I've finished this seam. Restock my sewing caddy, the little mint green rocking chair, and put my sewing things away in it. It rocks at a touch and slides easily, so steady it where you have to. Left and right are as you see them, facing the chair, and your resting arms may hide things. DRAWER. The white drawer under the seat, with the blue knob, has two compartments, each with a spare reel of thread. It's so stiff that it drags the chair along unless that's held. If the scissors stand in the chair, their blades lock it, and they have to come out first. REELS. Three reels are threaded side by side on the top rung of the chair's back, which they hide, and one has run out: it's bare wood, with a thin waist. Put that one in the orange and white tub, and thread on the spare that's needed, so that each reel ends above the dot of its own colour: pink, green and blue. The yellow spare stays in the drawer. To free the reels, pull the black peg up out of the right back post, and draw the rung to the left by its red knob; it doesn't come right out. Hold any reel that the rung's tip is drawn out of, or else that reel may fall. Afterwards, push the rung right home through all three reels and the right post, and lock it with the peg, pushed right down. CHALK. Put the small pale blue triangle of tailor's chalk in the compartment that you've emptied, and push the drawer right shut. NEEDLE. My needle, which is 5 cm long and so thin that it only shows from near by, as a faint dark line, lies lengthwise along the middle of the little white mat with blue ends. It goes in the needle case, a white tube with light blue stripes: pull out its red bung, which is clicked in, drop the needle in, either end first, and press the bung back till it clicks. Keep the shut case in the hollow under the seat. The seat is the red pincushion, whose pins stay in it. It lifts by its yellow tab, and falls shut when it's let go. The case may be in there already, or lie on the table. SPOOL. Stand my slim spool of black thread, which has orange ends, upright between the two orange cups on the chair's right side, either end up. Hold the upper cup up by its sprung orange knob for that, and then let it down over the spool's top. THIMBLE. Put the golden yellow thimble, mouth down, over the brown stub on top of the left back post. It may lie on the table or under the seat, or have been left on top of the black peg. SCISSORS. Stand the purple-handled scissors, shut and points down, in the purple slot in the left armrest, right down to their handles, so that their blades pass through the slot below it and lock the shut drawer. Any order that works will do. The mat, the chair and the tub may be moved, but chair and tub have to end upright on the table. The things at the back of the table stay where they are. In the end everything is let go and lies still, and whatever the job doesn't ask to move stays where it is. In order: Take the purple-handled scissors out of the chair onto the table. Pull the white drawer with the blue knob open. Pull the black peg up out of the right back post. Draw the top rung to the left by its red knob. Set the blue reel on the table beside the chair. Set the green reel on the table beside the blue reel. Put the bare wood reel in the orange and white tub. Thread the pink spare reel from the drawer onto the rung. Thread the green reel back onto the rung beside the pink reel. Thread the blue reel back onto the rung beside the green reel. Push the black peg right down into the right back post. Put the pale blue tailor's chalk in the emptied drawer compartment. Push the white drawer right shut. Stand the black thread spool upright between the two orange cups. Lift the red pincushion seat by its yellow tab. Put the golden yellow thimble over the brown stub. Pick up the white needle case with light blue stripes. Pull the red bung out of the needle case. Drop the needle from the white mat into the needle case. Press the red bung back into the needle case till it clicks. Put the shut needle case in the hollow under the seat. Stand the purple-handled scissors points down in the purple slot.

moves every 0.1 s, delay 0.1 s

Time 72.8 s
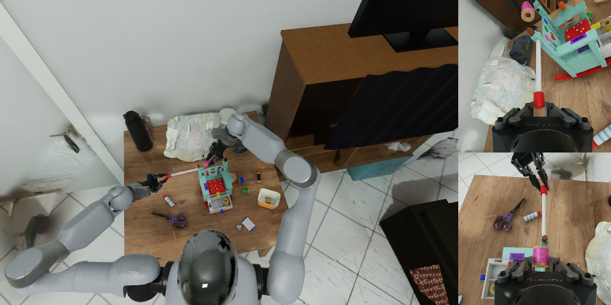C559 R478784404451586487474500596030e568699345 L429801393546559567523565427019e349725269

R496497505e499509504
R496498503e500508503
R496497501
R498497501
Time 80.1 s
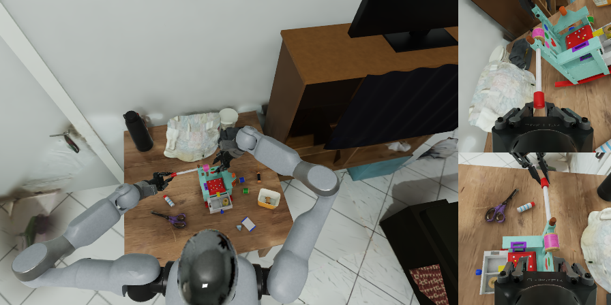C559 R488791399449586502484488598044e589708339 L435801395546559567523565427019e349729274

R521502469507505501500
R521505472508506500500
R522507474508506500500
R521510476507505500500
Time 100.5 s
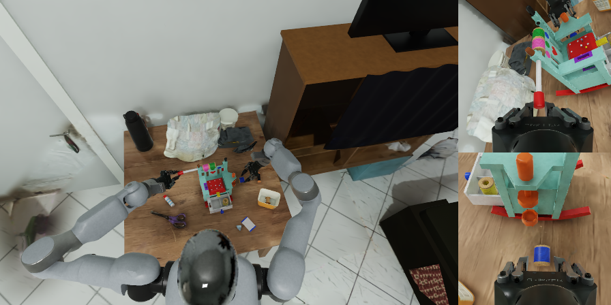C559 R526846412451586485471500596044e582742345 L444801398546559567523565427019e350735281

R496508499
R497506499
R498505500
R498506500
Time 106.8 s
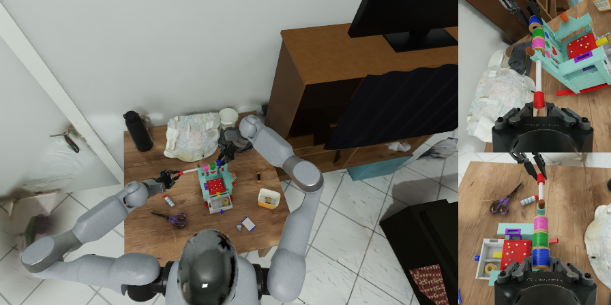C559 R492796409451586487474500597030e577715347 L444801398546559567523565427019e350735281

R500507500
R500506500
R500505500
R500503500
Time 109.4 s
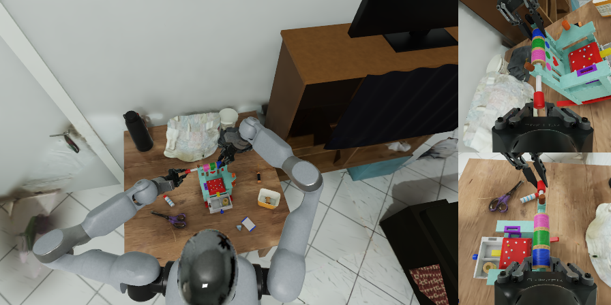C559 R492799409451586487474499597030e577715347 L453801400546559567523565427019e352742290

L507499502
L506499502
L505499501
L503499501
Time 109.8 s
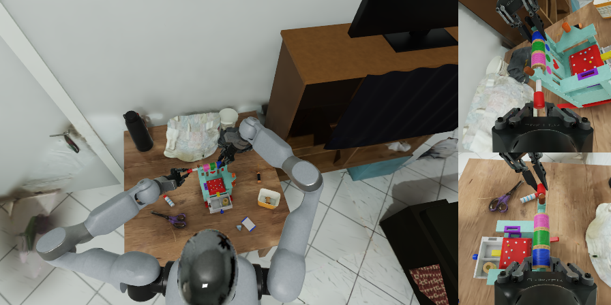C559 R492799409451586487474499597030e577715347 L455801401546559567523565427019e353743292

hold
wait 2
R499500500500500500516
R500500500500500500516
R500500500500500500514
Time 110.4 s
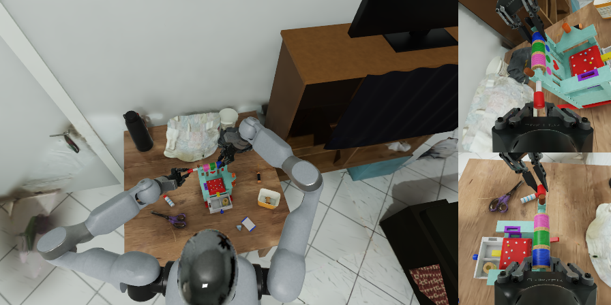C559 R491799409451586487474500597030e577715347 L455801401546559567523565427019e353744292

R501499501500500500505
hold
R500499502
hold
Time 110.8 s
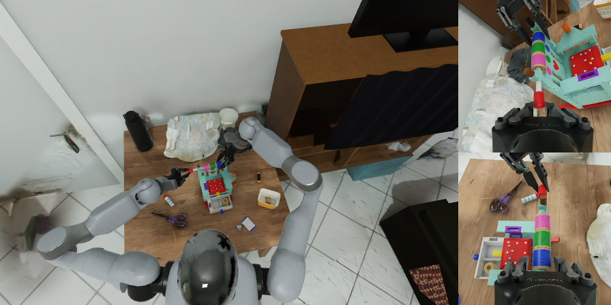C559 R491799409451586487474500597044e577715347 L456801401546559567523565427019e353744292

R506491503
R512482504
R515479507
R514482506
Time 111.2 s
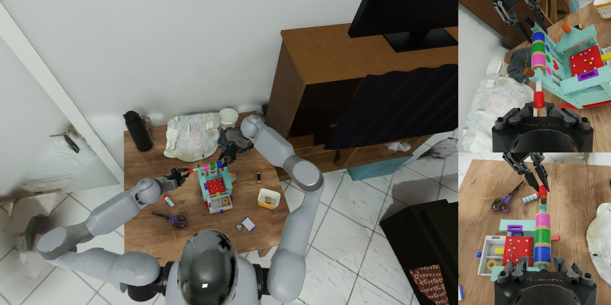C559 R494796410451586486474500596044e577713346 L456801401546559567523565427019e353744292

R513486505
R513487506
R508491505500500500460
R503495503500500500460
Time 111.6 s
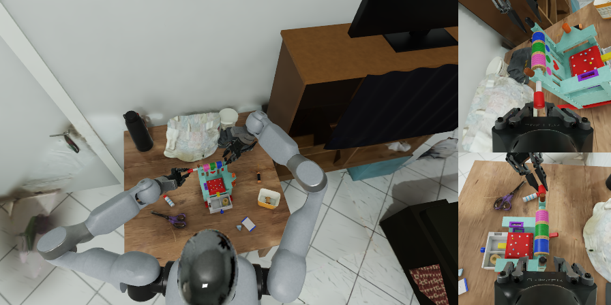C559 R499791411451586486474500596044e579712345 L456801401546559567523565427019e353744292

R500498501501500500467
R500499500501500500487
R500499500500500500489
R500499500500500500489
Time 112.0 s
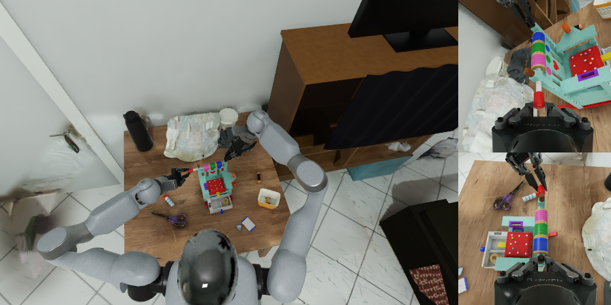C559 R500790412451586487474500596013e579711345 L456801401546559567523565427019e353744292

R500499500500500500489
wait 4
R500495500
R500489500
R500485500
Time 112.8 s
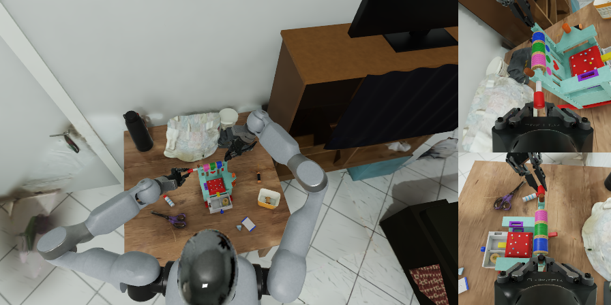C559 R500789412451586487474500596013e579711345 L456801401546559567523565427019e353744292

R500485500
R500491501 L506500502
R500497501 L513500504
L517500505
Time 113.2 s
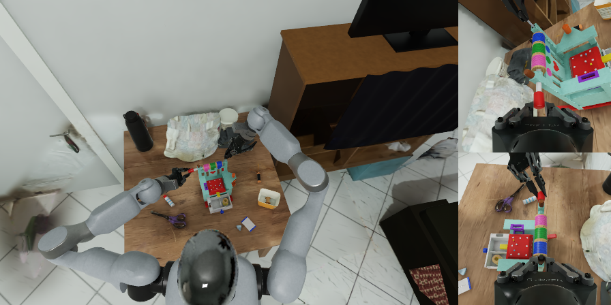C559 R500785412451586487474500596013e579708344 L457801402546559567523565427019e354745293

Re497493499 L516501504
Re496492499 L510501503
L504500501
R498500499 L502502499
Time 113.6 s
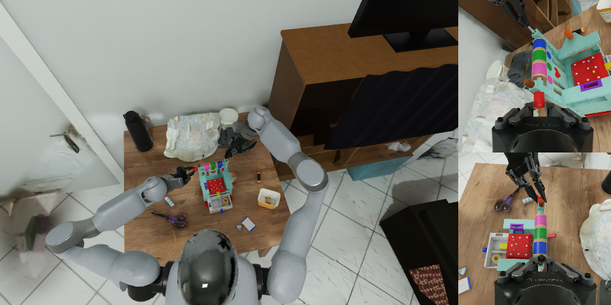C559 R501785412451586487474500597013e579707344 L462800403545559567523565428020e356748298

R498504498 L502502499
R498509498 L502502499
R498512498 L502502498
R499512498 L503501498e500494503
R500510498 L503501498e500494503
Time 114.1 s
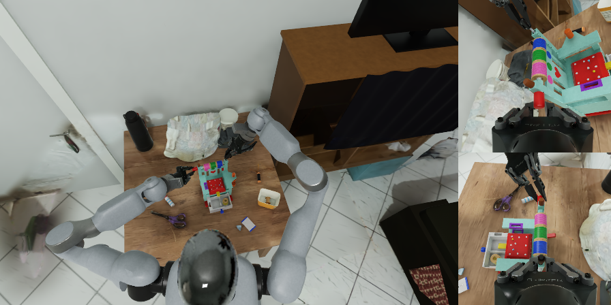C559 R500787412451586487474499597013e578708345 L461801404545559567524565428019e356748298

R500507498 L504501498
R500507498 L504501498
R500508498 L504501498
R500510498 L503501498
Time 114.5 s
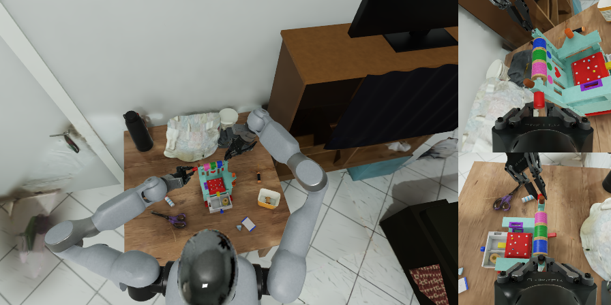C559 R500789412451586487474499597013e578709345 L461801404545559567523565428019e356746299

R499509498e497496500 L504501498
R499506498e497495500 L504501498
R500503498 L504501498
R500502498 L503500498
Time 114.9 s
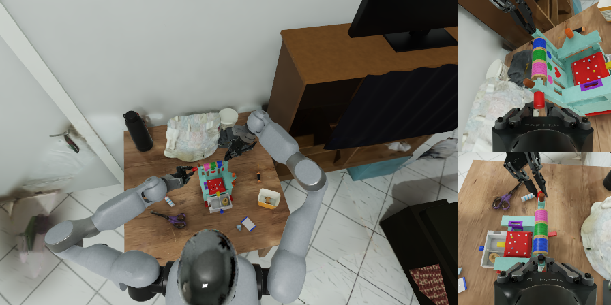C559 R500791412451586487474500597013e578709345 L461801404545559567524565428019e356746299

R500502498 L503501498
R500502498 L504501498
R500502498 L504501498
R500502498 L503500498
R500502498 L503500498
R500502498500500500522 L504501498500500500521
R500502498500500500522 L504501498500500500521
R500502498500500500519 L503501497500501500518
R502500502500500500506 L497504499499500500506
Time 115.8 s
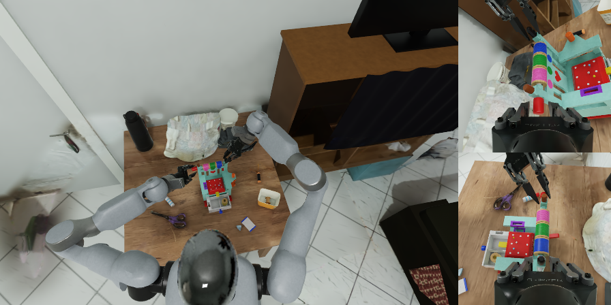C559 R499791411451586487474500596030e578708345 L463800403546558568523566428036e356747299

R502499501 L496504499
R501500502 L498504499
L499502499
hold
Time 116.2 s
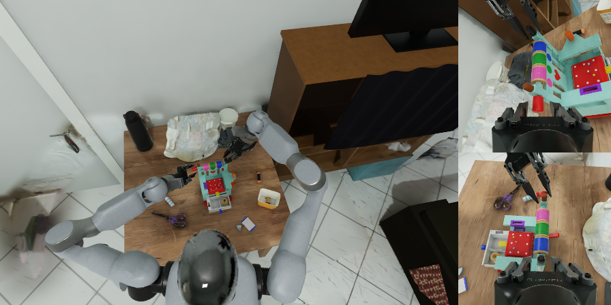C559 R500791412451586486473500596034e578708345 L462800403546558567523565428039e356746299

R505486501500501500500
R509471501
R509471502
R513482492499505499500
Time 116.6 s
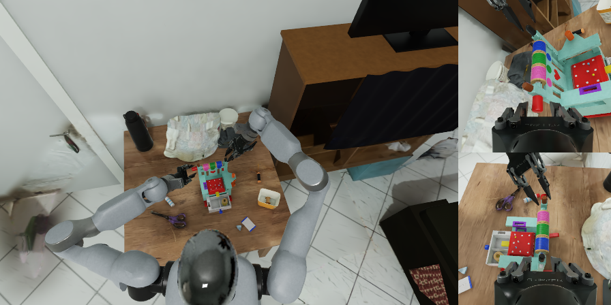C559 R502785412451586487474500597034e580705343 L462801403546558567523565428039e356746299

R519490480496509498500
R522495474496510498500
R519500472496509498500
R513509470497509497500
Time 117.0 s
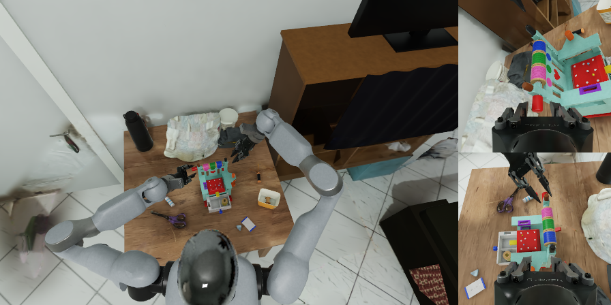C559 R510781405451587490487504599034e589701337 L462801403546558567523565428039e356746299

R509515471499510497500 Le500494502
R505521469499510498500 Le500493502
R504525469499510498500 L499499502
R503527468499510498500 L500499501
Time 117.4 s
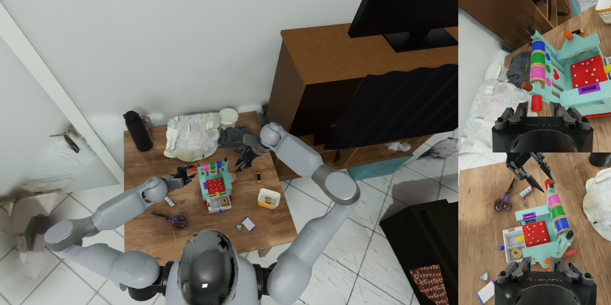C559 R514787396453588497504506600034e600700329 L462801403546559567523565427039e356745299

R502526468499510498500
R503526469498510498500e513498485
R502527468498510498500e510496487
R505527470499510496500
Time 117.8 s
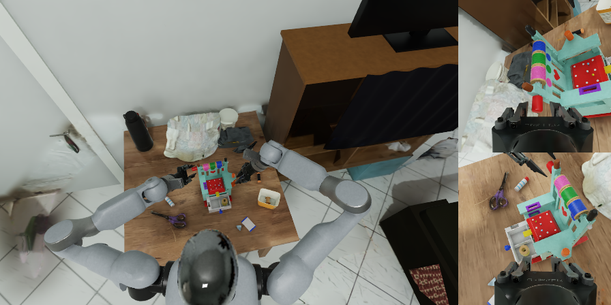C559 R515798385456590504521506598034e607702323 L462801403546558567523565428039e356745299

R504526469499510497500
R502527468499510498500
R502527468499510498500e507501492 Le500493502
R502526468498509498500e504498494 L492493489499499499500e494486489
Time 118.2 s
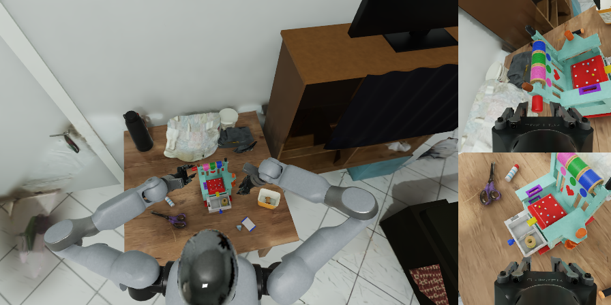C559 R517808375461591511537505593034e612704318 L462801403546558567523565428039e355744298

R504524471499509498500 L483486479498498499500
R501516480499506499500 L488488482
R501519476498506499500e498496501 L496501480495498494500
R503522476499509498500e495494503 L496513474489496488500
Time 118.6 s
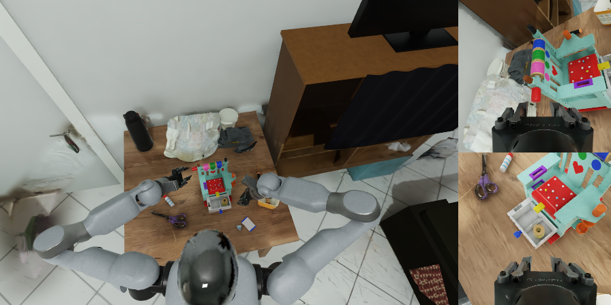C559 R519816366464592515549504587034e614705316 L457798397545559567527562426039e353739292

R505527469499510497500 L498520475486497489496
R502526470499510497500 L503522479485500490500
R502527467498510498500e493503510 L509525483484504491500
R501526468499510498500e490501513 L510528486483505492500
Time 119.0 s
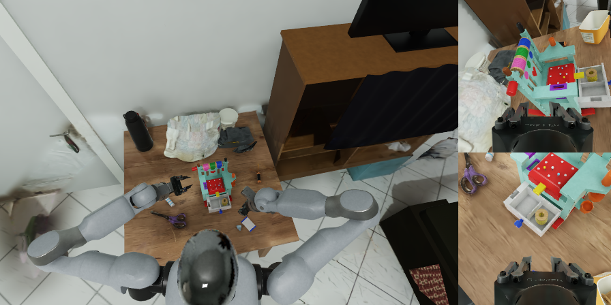C559 R521826357471593521562502578034e613706318 L459805387555564554536541416036e351737287

R504525470499509497500 L512525490484504492500
R501521473498507498500 L509522492487503494500
R501518478498506499500 L507518494490503495500
R499510487499503500500 L505510496494502497500
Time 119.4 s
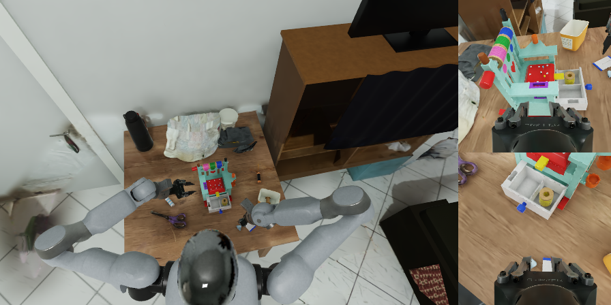C559 R522835348477594524572500569034e610708322 L464814382564567537533519408036e353741292

R500509488499503500500e495503507 L503509497495501498500
R500508490500503500500e495503507 L505509495494502497500
R500509488499502499500 L505509495494502497500
R500507490499502499500 L504508497495501498500
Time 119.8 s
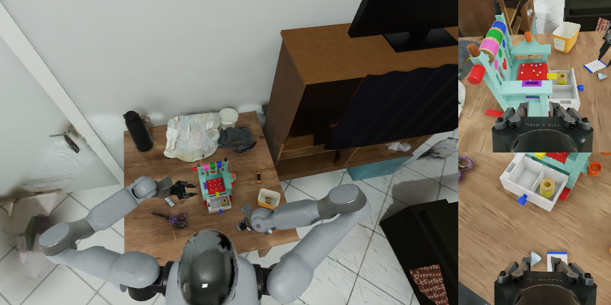C559 R523838344478594525576500565034e609711324 L466818380568567530531511406036e354743295

R499506492499502500500 L504506497496501498500
R498505493499502500500 L503506497497501499500
R499505493 L503505498497501499500
R498504493500501500500 L504505497497501498500
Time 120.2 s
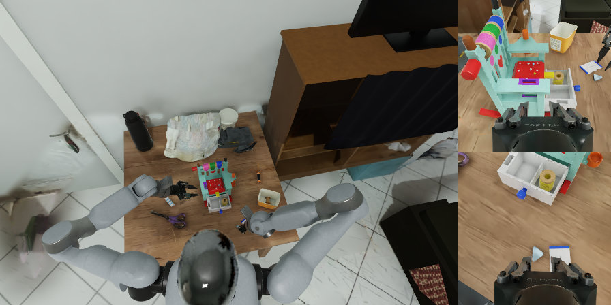C559 R523840342480595525578500563034e608713326 L467820379570567526530505405036e355744297

R499504494500502500500 L503505497497501498500
R499503495 L502504497
R499502497 L501502499
R498501498
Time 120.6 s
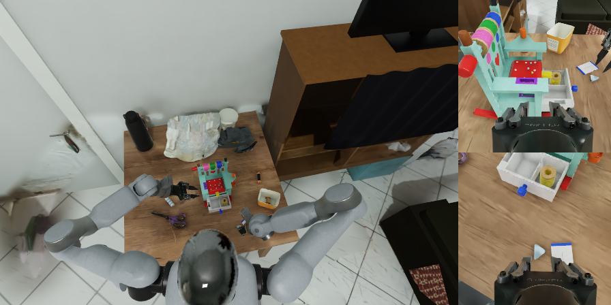C559 R523842340481595526579499561034e608714327 L467821378571566523529502404036e355745298

R498500498
L502500499
L502500499
hold
hold
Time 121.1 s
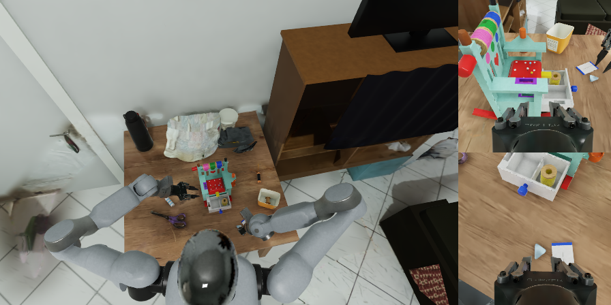C559 R523842340481595525579499561034e608714327 L468822378571566523529502404036e355745298

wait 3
R498508502 L504507502500501500500
R497514504 L508512504500502500500
R498515506 L508514504500502500500
R499509504 L503510502
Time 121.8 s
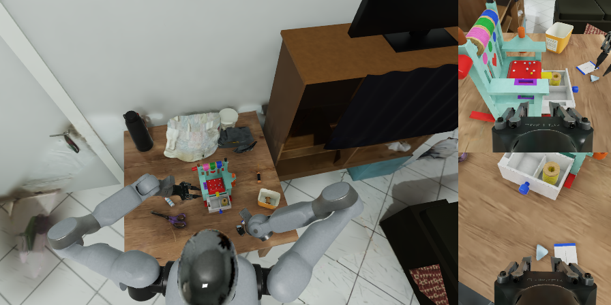C559 R522845340481595525579500561034e606716329 L470824379572566522527502404036e357747300

R499507504 L503507501
R499508504 L504506502
R499508504 L505506501
R499507504 L503506501
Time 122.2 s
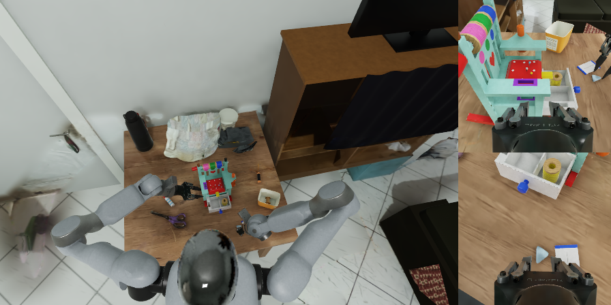C559 R521848341481595525579500561034e604719331 L472827379572566521527502404036e358749302

R499506504 L503505501
R499506504e501508500 L503505501
R499506503e501508500 L503506501
R501505503 L501505500
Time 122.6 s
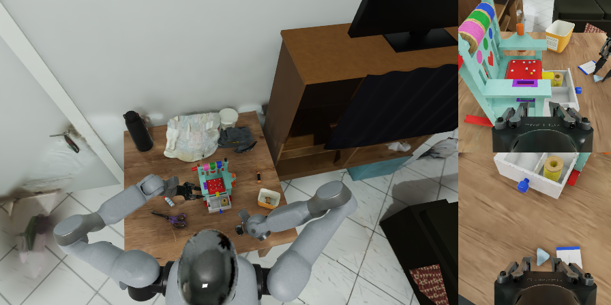C559 R520850342481595525579500561034e604721332 L474828380572566521527502404036e359750304

R502502503500500500484 L500503500500500500464
R501501503500500500484 L499501501501500500464
R501500502500500500488 L499501501501500500475
R502500502501500499495 L499501500500500500485
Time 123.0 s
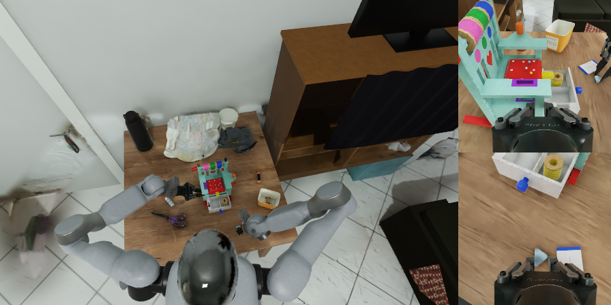C559 R520851342480595525579501561023e604722332 L474829380572566521526502404016e359750304

R502500502501500499495 L499501500500500500485
R501500501500500500495 L499501500500500500485
R500500500500500500505
hold
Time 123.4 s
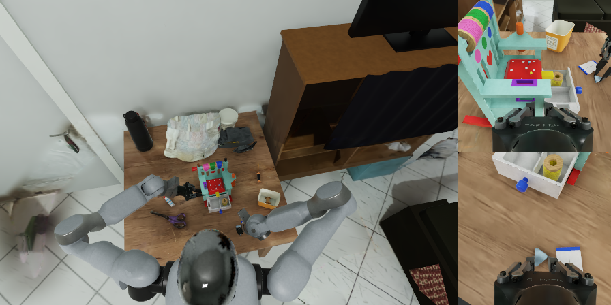C559 R521851342480595525579500561023e604722332 L474829380572566521526502404016e359750304

hold
hold
hold
R498483501
R497466502
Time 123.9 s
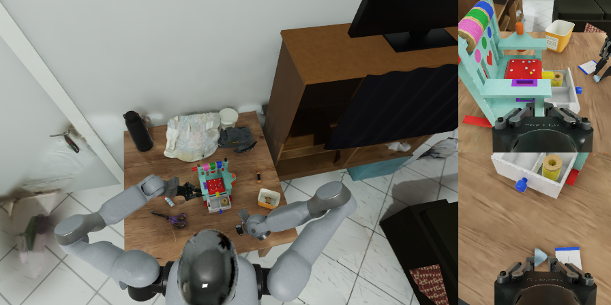C559 R521851342481595525579500561023e604722332 L474829380572566521526502404016e359750304

R482460513501501501500
R470464521501503500500e487490510
R466474525502503500500e480498516
R468482526502503501500
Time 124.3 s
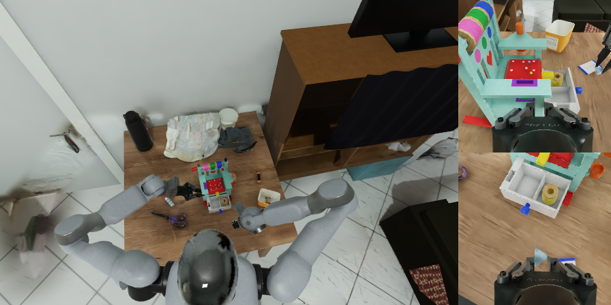C559 R514837347483595526581499558023e602715333 L474829380572566521526502404016e359750304

R481492515
R482494516500502500500
R480495518499504500500
R474494524501503501500e481507514
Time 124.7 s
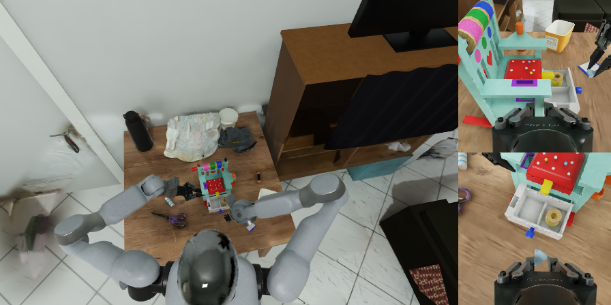C559 R506833354484595526583499555023e594715338 L474829380572566521526502404016e359750304

R474496524500503501500e482510513
R474496522499504501500
R474495524500504501500
R476497522500504500500
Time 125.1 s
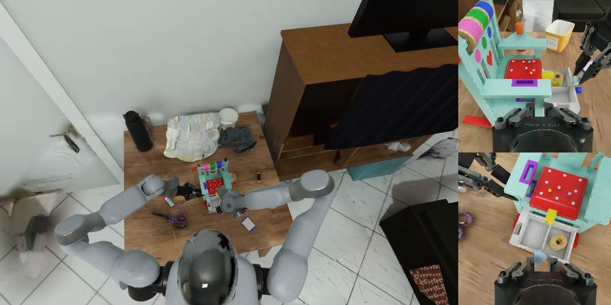C559 R496831363485595527586499551023e587717343 L474829380572566521526502404016e359750304

R479499520500504500500
R486500513e491512506
R491507508e497517503
R493513504
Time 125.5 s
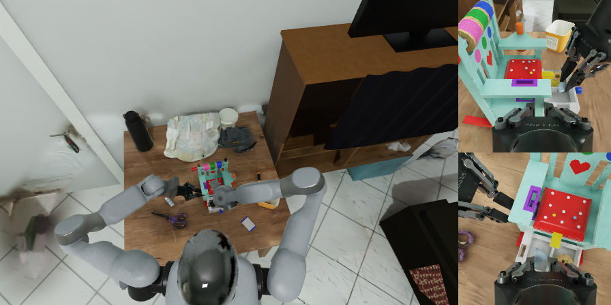C559 R489831370486595528588499547023e580719346 L474829380572566521526502404016e359750304

R495512503
R498510501
R500510500
R500510499
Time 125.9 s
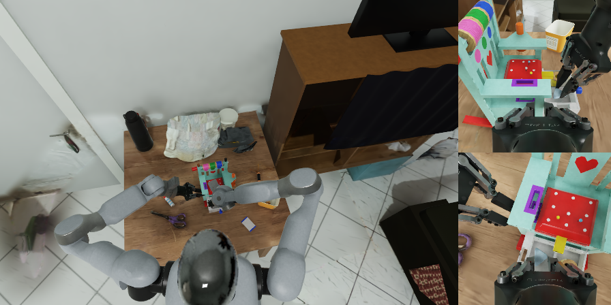C559 R488835371486595528588499547023e579723347 L474829380572566521526502404016e359750304

R499508499e502513500
R499508499e503514499
R499507499
R500506500
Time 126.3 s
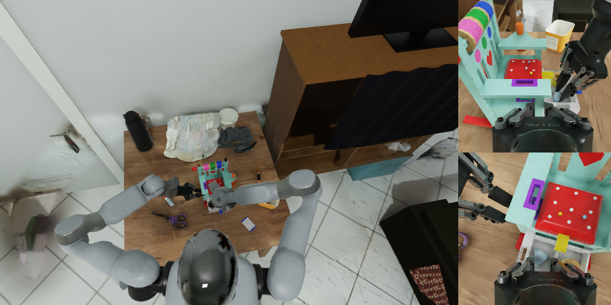C559 R488838371486595528588499547023e579727348 L474829380572566521526502404016e359750304

R500504500
R500503499500501500514
R500502499500501500508
R500502499499500500505
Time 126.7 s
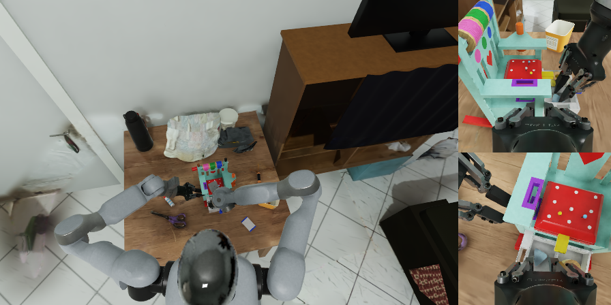C559 R488839371486595528588499547028e579728348 L474829380572566521526502404016e359750304

R500502499e503505499
R500502499e503505499
hold
hold
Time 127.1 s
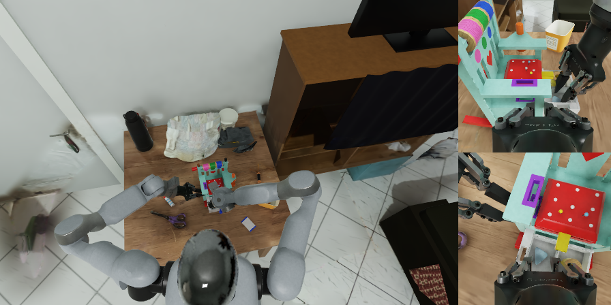C559 R488840371486595527588500547031e579729347 L474829380572566521526502404016e359750304

hold
R501483498
R503467494
R507472491507498505500
R512488489514496508500e538508481
